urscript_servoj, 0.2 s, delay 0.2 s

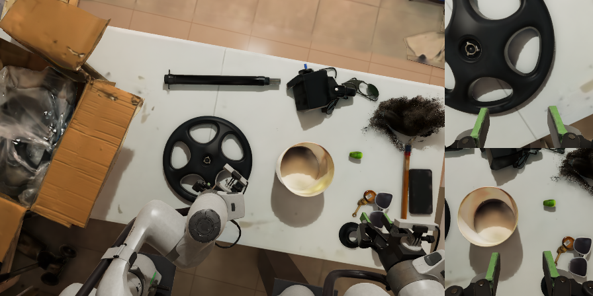R joints -47 -60 29 -156 51 119 -50, 399 -342 389, 52 9 -85, 14 -99 -2, 50. L joints -14 -17 -20 -152 -6 142 1, 367 73 204, 11 -2 -99, -46 -89 -3, 66. Camera 468 72 1194, 4 1 -100, 19 -98 0
servoj([-0.8277, -1.0553, 0.5108, -2.7216, 0.8859, 2.0819, -0.8695]) # right
rq_move(114) # right
servoj([-0.2398, -0.3005, -0.3483, -2.6486, -0.0962, 2.4702, 0.0100]) # left
rq_move(70) # left

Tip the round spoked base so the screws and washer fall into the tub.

servoj([-0.8468, -1.2093, 0.4355, -2.7315, 0.7704, 1.9563, -0.7455]) # right
rq_move(115) # right
servoj([-0.2388, -0.1152, -0.3952, -2.5635, -0.0383, 2.5135, -0.0238]) # left
